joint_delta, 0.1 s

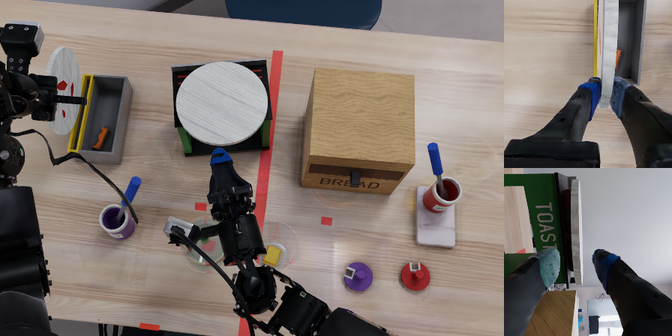R joints 17 6 -70 60 -73 -28 -40, 329 73 170, 93 38 0, 0 0 100, 28. L joints -34 -29 -9 63 -22 -18 78, 386 335 179, 42 2 -91, 4 -100 -1, 7. Camera 54 -10 899, 34 4 -94, 12 -99 0

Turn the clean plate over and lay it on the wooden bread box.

R500500500500500500500501 L501501502492502501485493
